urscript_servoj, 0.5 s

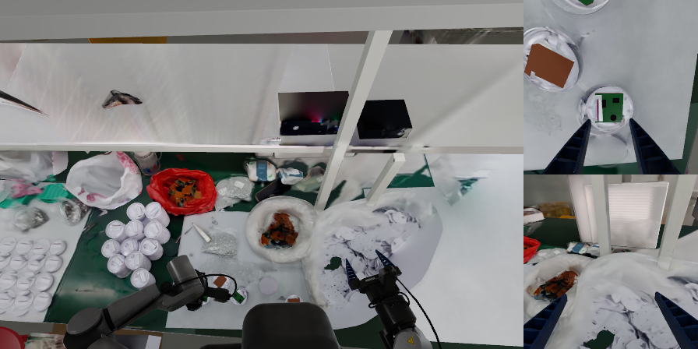R joints 30 -12 -29 -130 97 -45 34, 333 -316 225, 92 25 -30, 26 -97 -3, 101. L joints -33 60 -54 -118 -127 -80 -50, 262 238 44, 0 1 -100, -99 16 0, 43. Camera 72 7 1299, 47 0 -88, -3 -100 -1
servoj([0.5296, -0.2059, -0.5045, -2.2760, 1.6898, -0.7923, 0.6019]) # right
rq_move(0) # right
servoj([-0.5737, 1.0472, -0.9358, -2.0511, -2.2090, -1.3992, -0.8796]) # left
rq_move(147) # left

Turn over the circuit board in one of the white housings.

servoj([-0.6219, 1.0632, -1.0031, -2.0418, -2.1954, -1.3593, -0.9057]) # left
rq_move(148) # left
